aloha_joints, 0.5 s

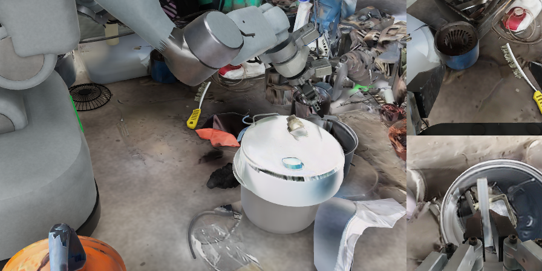R joints -17 72 -37 62 95 -21 60, 644 -153 153, 49 -20 -85, -25 -96 8, 10. L joints 95 -70 -10 -125 -43 16 -67, 320 290 243, 61 43 -66, 58 -81 0, 86. Camera -50 -1047 904, 30 74 -60, 93 -37 0
[1.655, -1.218, -0.181, -2.188, -0.748, 0.281, -1.169, 0.85, -0.300, 1.250, -0.645, 1.085, 1.665, -0.371, 1.041, 0.10]

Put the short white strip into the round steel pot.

[1.655, -1.218, -0.181, -2.188, -0.748, 0.281, -1.169, 0.85, -0.292, 1.240, -0.650, 1.048, 1.658, -0.378, 1.001, 0.00]
